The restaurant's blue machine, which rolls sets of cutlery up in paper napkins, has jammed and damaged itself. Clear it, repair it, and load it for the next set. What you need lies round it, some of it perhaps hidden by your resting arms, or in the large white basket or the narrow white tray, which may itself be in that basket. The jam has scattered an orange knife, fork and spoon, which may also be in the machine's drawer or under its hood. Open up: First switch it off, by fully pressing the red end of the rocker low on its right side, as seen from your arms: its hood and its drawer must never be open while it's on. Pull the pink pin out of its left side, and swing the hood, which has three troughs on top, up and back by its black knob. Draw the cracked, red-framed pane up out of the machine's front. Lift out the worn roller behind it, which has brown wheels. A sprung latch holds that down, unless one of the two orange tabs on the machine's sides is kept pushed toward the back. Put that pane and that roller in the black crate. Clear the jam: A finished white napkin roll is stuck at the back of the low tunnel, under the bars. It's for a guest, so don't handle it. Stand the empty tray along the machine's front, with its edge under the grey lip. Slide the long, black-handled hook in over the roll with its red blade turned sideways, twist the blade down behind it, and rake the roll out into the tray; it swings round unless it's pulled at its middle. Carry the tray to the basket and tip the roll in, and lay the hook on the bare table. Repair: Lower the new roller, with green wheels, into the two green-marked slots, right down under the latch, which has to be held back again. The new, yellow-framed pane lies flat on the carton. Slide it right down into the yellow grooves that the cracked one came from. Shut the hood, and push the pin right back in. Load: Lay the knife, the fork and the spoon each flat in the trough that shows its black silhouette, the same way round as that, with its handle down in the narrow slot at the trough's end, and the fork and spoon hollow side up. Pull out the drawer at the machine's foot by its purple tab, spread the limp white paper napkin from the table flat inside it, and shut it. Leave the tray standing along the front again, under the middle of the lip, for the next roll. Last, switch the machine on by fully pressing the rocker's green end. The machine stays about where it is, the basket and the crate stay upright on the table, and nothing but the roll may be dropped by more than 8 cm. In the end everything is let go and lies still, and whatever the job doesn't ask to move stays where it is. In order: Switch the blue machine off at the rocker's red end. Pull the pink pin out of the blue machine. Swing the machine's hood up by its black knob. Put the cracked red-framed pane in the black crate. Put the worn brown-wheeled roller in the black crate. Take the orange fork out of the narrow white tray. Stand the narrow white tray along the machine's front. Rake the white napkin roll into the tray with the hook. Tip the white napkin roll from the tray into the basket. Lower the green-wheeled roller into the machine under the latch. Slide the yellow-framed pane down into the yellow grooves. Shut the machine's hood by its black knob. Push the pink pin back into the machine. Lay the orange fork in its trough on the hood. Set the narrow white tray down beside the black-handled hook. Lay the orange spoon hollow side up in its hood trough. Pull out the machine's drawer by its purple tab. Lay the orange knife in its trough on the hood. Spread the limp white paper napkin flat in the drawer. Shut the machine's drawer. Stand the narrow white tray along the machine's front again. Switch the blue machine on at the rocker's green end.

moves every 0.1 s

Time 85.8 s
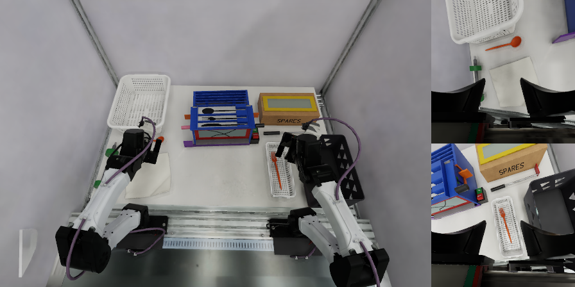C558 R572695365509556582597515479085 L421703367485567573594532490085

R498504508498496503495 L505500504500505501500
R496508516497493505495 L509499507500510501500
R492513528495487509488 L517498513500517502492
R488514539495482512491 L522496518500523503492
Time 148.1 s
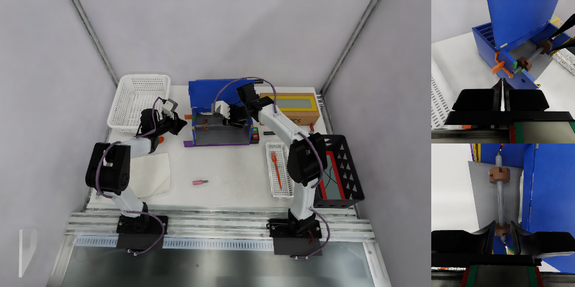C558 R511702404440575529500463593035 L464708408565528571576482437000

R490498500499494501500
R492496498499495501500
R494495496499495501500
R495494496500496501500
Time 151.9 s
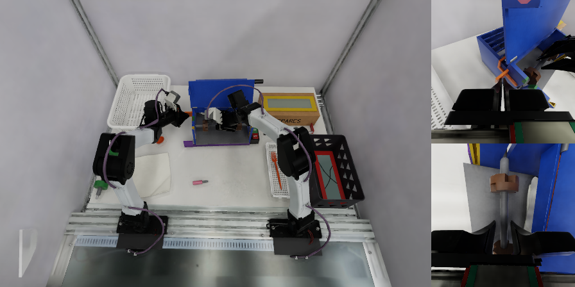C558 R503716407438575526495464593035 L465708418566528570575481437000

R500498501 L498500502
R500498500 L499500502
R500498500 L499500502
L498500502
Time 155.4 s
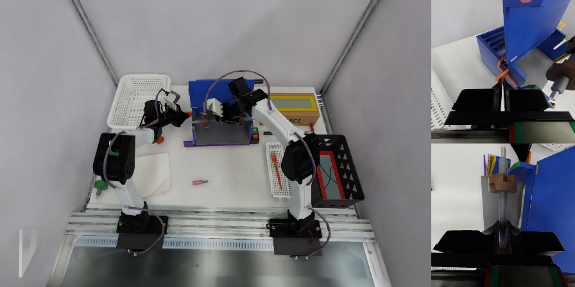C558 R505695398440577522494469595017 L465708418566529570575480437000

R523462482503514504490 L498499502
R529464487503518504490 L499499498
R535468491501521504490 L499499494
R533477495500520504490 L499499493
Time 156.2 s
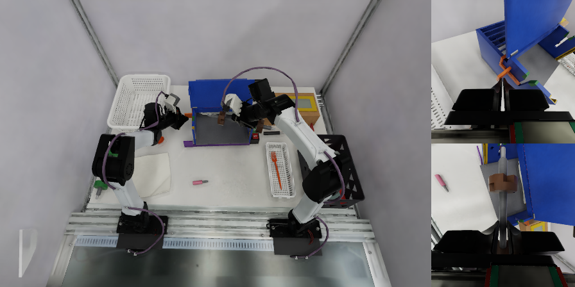C558 R523683389447576537525472593017 L464710415564531570576480439000

R540479494501524504490 L501490474504502500500
R536485495501521504490 L501490475504502500500
R539484495501523504490 L499481474507508503514
R540484494501524504490 L497476471509515507507
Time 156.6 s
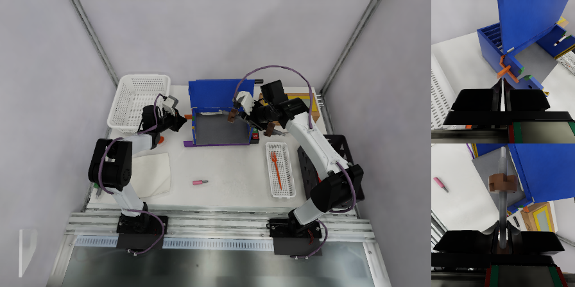C558 R533679385452576545542475587017 L463707412563529572577484438006

R534488495501521504490 L498480471508516508506
R539489494501522504490 L498482465507520509500
R541490493501524504490 L499486462506522511500
R535493495501520504490 L501492464504520509500
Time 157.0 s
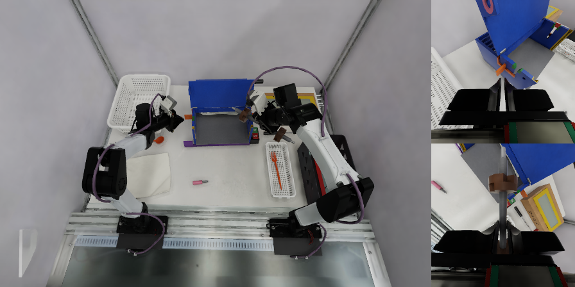C558 R544678382459576551558478578017 L460701407568529567570497429005

R538494494501522504490 L503488460506522509506
R539495493502523504490 L505485457508524509506
R534497495502520504490 L506488460507521507505
R537498494502522504490 L509488455508523507500
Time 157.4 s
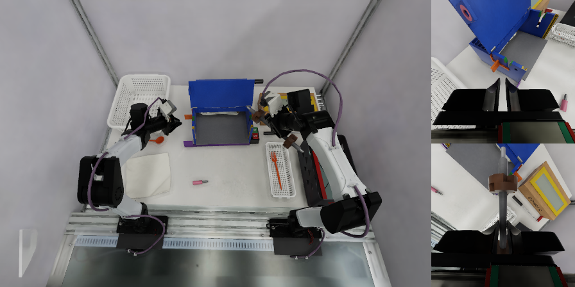C558 R554678378467576557572482567017 L460697400574531559559510420010

R539498494503523504490 L512491449509524508500
R534500496503520504490 L511496452506522506500
R537500495503522504490 L511501448506522507506
R538500495503523504490 L512510445505523508506
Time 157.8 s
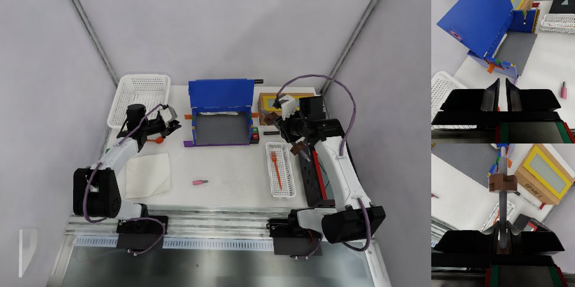C558 R564679373475576560584485553017 L461693393579532551545525414014

R533500498503520503490 L512515449502521507505
R537502496503521503490 L512522447501522509505
R539503495503522503490 L512527447501522510500
R535504496503520503490 L513528450500520509500
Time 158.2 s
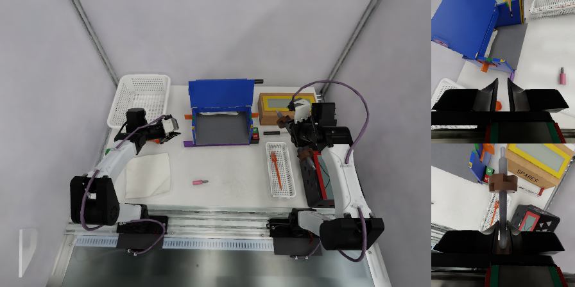C558 R575682369485576563593489536017 L461695385581539543530536412020

R537504496503521503490 L514531449500521510500
R538504495503521503490 L513535450501521511500
R534504497503519502490 L510533456500518510500
R537505496503520502490 L507527463497513506500
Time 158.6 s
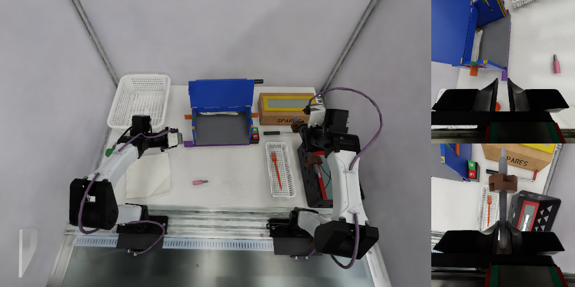C558 R585685365495577563598492518017 L463702378582547534512543411020

R537506495503520502490 L505517471496509503500
R535505497503519502490 L505512475495507500500
R538506496503520502490 L505511476495506499500
R538506496504520502490 L506510476494505498500
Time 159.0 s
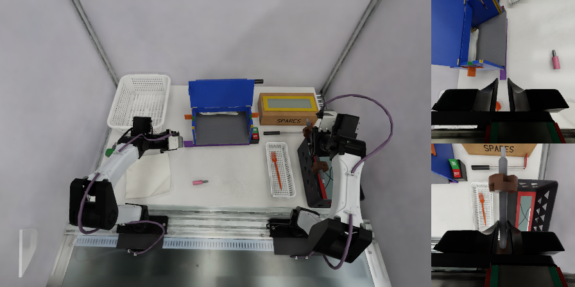C558 R593688362503579561600495502017 L463703377581549532508545411020

R535506497504518501490 L506509477494505498500
R537507496504519501490 L506508479494504498500
R534505499504517501490 L505504485496504497500
R536505499504517501490 L504501491497503497500
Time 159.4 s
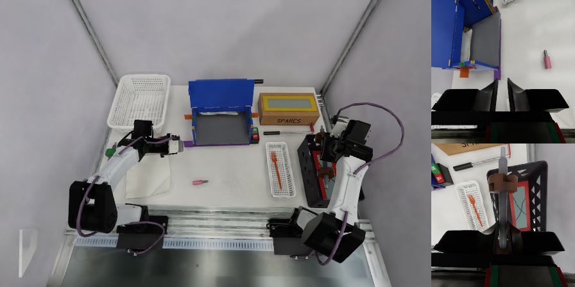C558 R603692357512581558599497484017 L464705372581551528506541409020

R527502502504513500490 L503500495499502497500
R523503504504510500490 L502499498
R520504505503509500490
R523505503503510500490 L500498502
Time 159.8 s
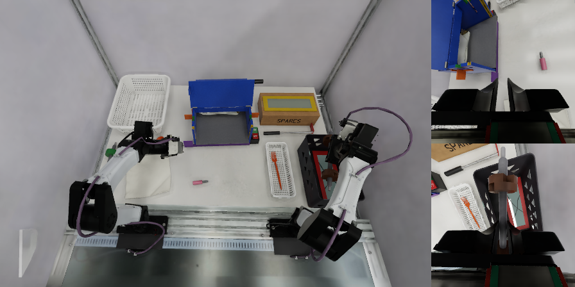C558 R610693355518581556596498472017 L465706370583549525505539408020

R522505504503509500490 L500497503
R519504504503508500490 L500498503
R518503505503507500490 L500498504
R517503505503507499490 L499499503
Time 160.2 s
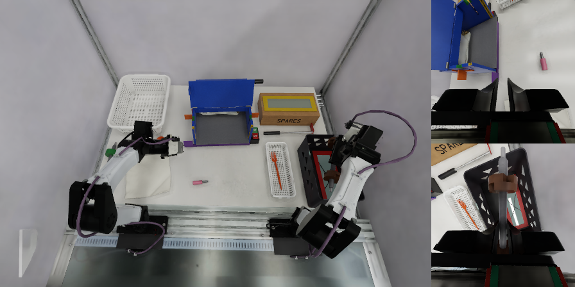C558 R613694354520581555594499467017 L465705370583549526505540408020

R517503505503507499490 L499499503
R516502505503507499490
R515501506503506499490
R513501506503505499490
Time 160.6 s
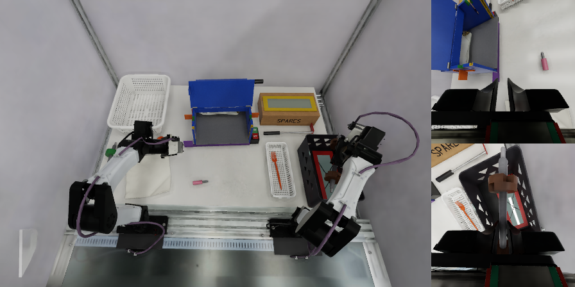C558 R615695353521582554593500463017 L465705371584548526505541409020

R511500507503504498490
R511500507503503498490
R510500507503503498490
R510500507503503498490
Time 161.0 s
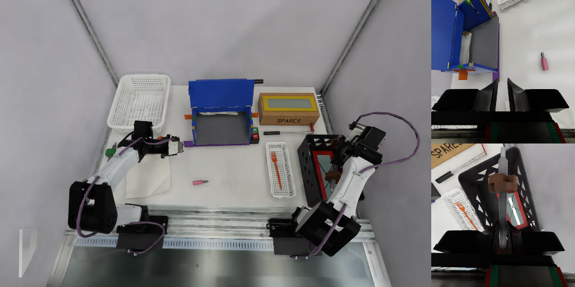C558 R615695353522581554593500463017 L465705371584548526505541409020

R509500506502503498490
R507499504
R505499502
R503499500
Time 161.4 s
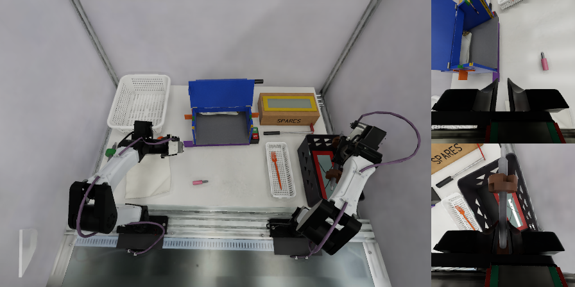C558 R617695355524580555592500461017 L465705371584548526505541409020

hold
hold
hold
hold
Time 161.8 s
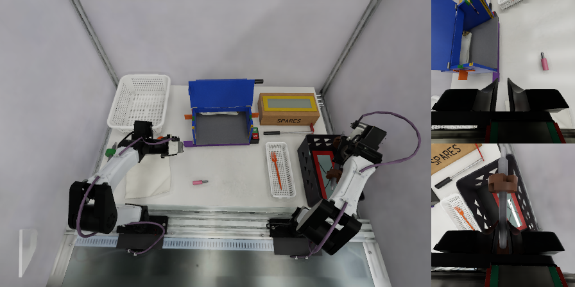C558 R618695355525580555592499460017 L465705371584548526505541409020

hold
R499504500
R499507500
R499515500500501501490
R500520501
R501524502
